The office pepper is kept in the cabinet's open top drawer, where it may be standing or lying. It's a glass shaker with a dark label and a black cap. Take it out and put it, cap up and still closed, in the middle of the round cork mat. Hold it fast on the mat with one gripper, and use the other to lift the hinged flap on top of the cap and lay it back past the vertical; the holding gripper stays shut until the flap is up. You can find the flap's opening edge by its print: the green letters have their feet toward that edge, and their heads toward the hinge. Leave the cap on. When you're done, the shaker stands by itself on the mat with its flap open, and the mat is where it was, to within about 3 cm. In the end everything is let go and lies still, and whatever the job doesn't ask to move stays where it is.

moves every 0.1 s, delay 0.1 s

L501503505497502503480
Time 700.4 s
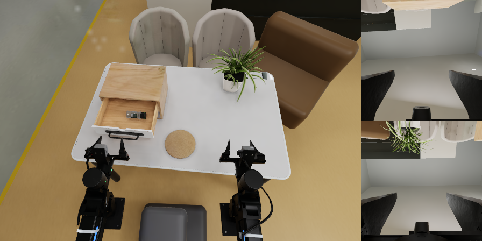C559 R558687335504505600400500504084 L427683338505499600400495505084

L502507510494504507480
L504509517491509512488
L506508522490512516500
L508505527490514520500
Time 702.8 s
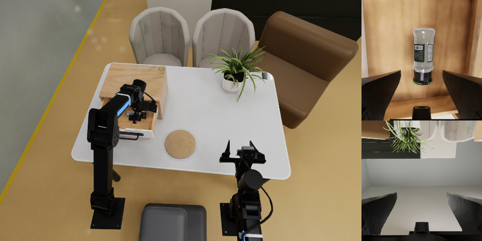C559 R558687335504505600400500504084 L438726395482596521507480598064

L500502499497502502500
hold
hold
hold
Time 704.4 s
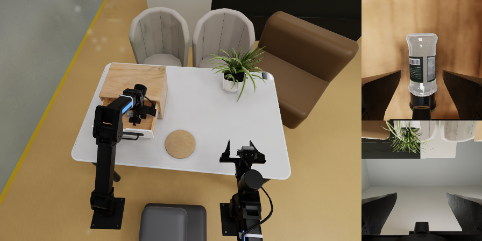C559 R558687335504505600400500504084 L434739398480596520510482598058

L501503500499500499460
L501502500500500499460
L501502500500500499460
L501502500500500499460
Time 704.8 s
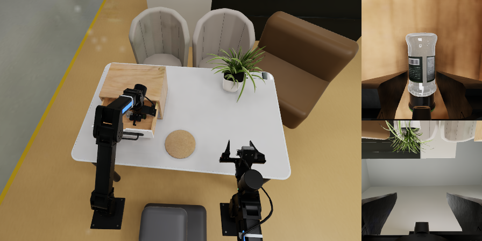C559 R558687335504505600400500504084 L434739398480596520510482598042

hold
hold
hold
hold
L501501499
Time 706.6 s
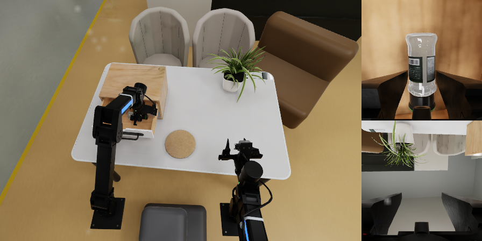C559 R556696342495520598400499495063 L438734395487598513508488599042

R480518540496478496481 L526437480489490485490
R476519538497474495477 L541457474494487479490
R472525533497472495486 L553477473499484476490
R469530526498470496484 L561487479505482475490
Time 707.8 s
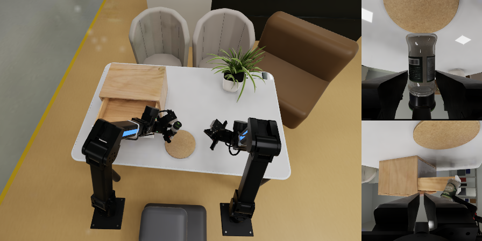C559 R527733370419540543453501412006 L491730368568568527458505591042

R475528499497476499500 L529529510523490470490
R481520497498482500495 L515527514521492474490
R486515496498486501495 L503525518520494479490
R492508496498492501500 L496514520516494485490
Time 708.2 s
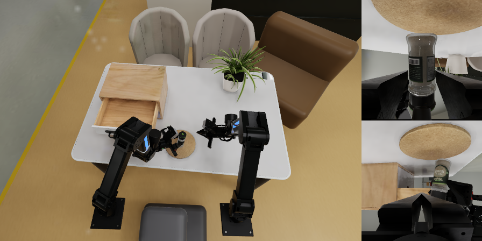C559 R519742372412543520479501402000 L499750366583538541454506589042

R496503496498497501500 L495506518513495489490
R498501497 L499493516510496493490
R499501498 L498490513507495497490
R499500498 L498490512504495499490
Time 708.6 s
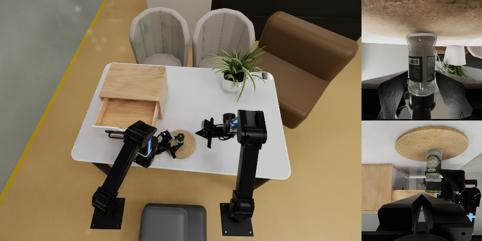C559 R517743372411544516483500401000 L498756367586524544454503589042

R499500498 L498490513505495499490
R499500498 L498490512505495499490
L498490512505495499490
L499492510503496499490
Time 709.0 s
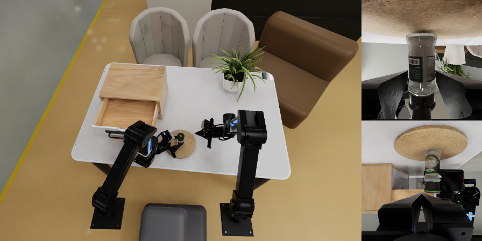C559 R517743371411543515483500401000 L498756368586524545453502588042

L500494507502497500490
L500496504
L500497502
hold
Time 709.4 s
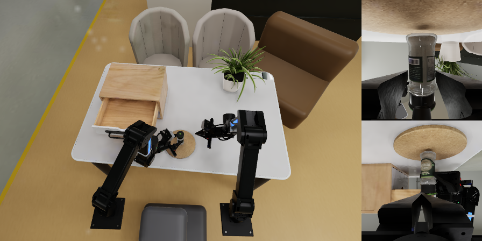C559 R517743371411543515483499401000 L498754371584522549450501587042

hold
hold
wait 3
R491503501 L499506499
R483506502501500501500 L498511499
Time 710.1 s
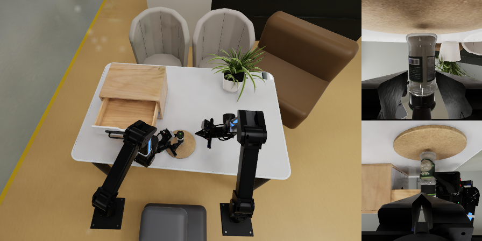C559 R517743371411543515483499401000 L498754371584522549450500586042

R476510503 L498513499
R474512504 L499511499
R479510505 L499507500
R485508505 L499506499
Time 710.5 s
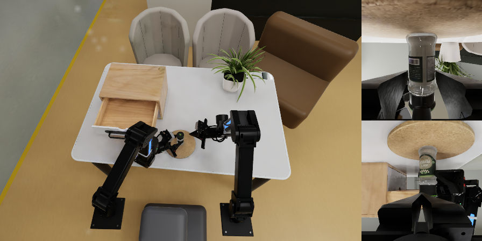C559 R508746372410541514485500401000 L498756371585521549450500587042

R494505504 L498506498
R499503504 L498506498
R501501503 L498506498
R501501502 L498506498
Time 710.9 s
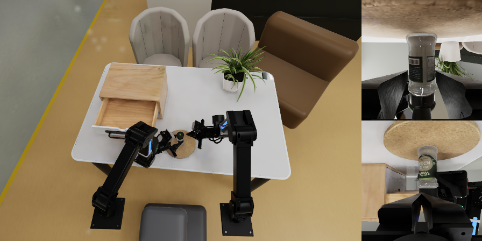C559 R505748373410541514484500401000 L498756371585521549450499587042

R502502502 L498506499
R501502502 L499506499
R501501501 L498505499
L499505499
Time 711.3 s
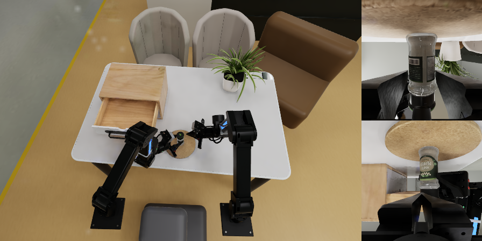C559 R505748373410542515484500401000 L498756371585520549450499587042

L499505499
L499504499
L499504499
L499504499
L499504499
L500503499
L500503499
L500503499
L500503499
L499503499
L500503499
L500503499
L500503499
L500503499
L499503499
R494499499 L499503499
R488498498 L500502499
R488495498 L500503499
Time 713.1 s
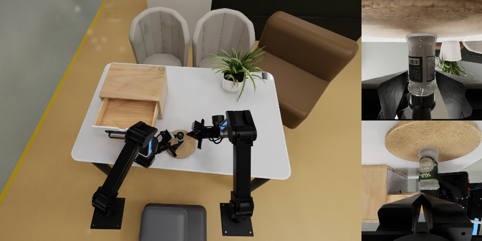C559 R505748373411542515483500401000 L498756371585520549450499587042

R492491499 L499503499
R494489499 L499502499
R493488498 L500502499
R488487496 L500502499
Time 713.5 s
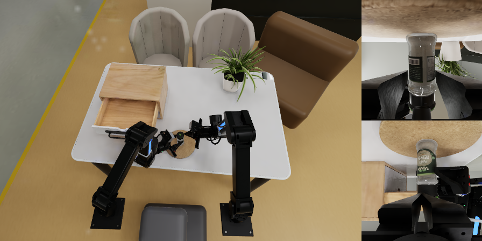C559 R502745372411543516483500401000 L498756371585520549450499587042

R485486495 L499502499
R481486492 L499503499
R480487492 L500503499
R481492493 L500502499
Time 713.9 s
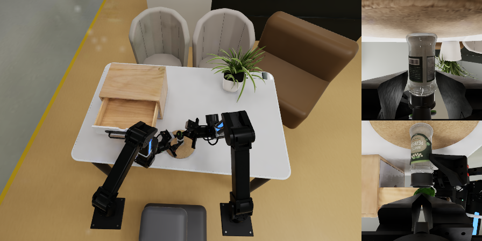C559 R496741370411543515483500401000 L498756371585520549450499587042

R481496494 L500502499
R483501495 L499502499
R484504495 L500502499
R490504497 L500502499
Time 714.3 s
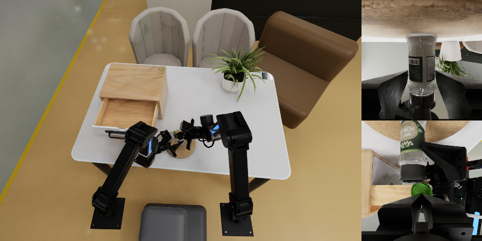C559 R490740368411542516483501401000 L498756371585520549450499587042

R496504498 L499502499
R510496500 L499502499
R522491502 L500502499
R534483503 L500502499
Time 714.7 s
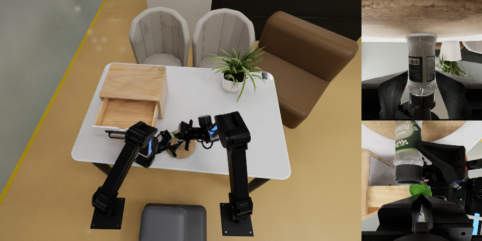C559 R490740368411543515483500401000 L498756371585520549451499587042

R541478504 L499502499
R533481501 L499502499
R524486500 L500502499
R510493498 L500502499
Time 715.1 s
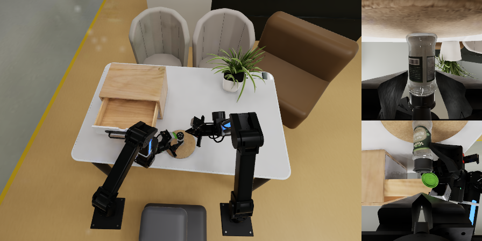C559 R505733370411543517481500402000 L498756371585520549451499587042

R502496497 L499502499
R498497498 L499502499
R498497499 L500502499
R498497499 L500502499
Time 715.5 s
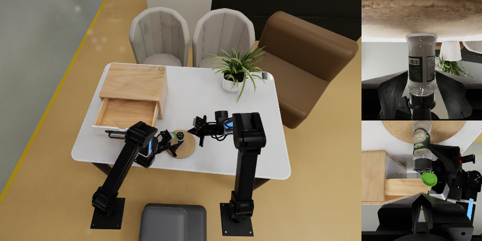C559 R507732369411543516482499402000 L498756371585520549451499587042

R498497499 L499502499
R498497500 L499502499
R499498500 L500502499
L500502499
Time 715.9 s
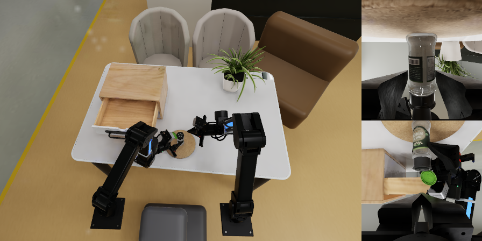C559 R506732369411542515483499401000 L498756371585520549451499587042

L499502499
L499502499
L500502499
L500502499
L499502499499500500530
L499502499499500500530
L500501499500500500526
L504482507507500496507
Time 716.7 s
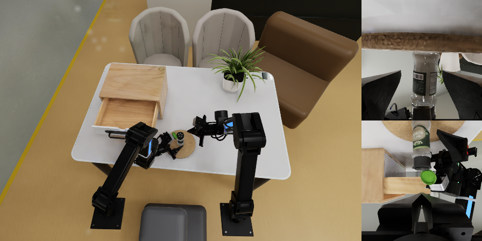C559 R506732369411542515483500401000 L496763368584528547450504586067

L505480508508500496500
L503485505506500497500
L502491503504500498500
L496500496500501500500
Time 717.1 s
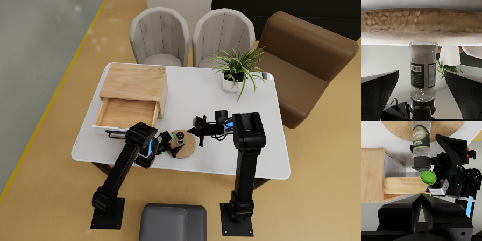C559 R506732369411542515483500401000 L497759370584523549450501587070

L491507489497501501500
L486512484494501503507
L485514482494502503507
L487514483494503503506
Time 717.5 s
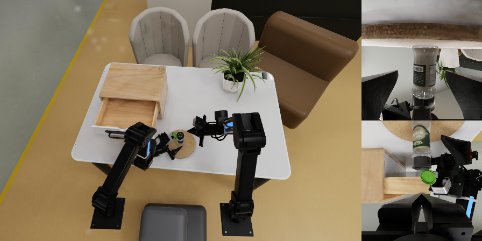C559 R506732369411542515483500401000 L494761367584526548450504586075

L489513486496503502500
L494509490497502501500
L497506494
L499502497
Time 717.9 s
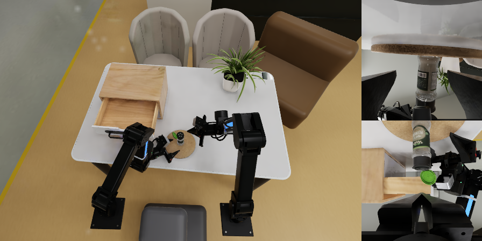C559 R506732369411542515483500401000 L490764363584530545451507587079

L499502497
L499502497
L499502497
L499502498
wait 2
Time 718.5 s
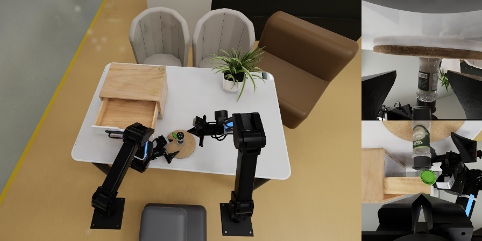C559 R506732369411542515483500401000 L490764362584530544452507587079

hold
hold
hold
hold
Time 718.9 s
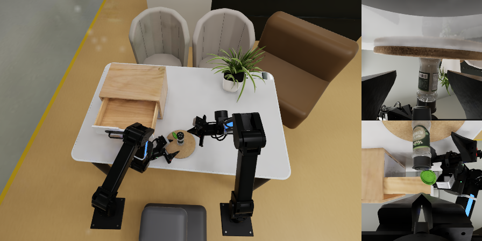C559 R506732369411542515483500401000 L490764362584530544452507587079

hold
hold
hold
hold
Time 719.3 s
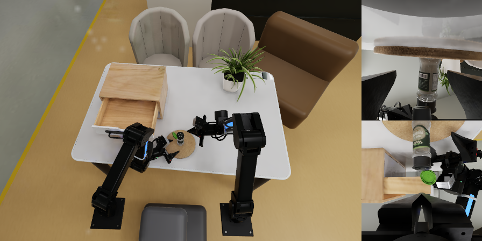C559 R506732369411542515483500401000 L490764362584530544452507587079

hold
hold
hold
hold
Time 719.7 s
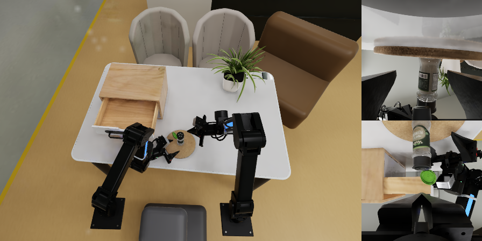C559 R506732369411542515483500401000 L490764362584530544452507587079

done
